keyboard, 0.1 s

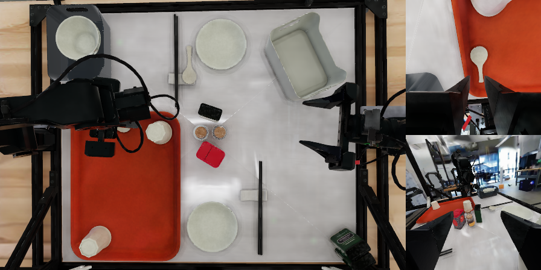R 206 523 26, -99 6 14, 15 17 97, 79. L -259 622 38, -23 97 -3, -6 -5 -100, 22. Camera 697, -3 100 0, 100 3 0

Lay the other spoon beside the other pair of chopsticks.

L> a4 s3 q1 x1
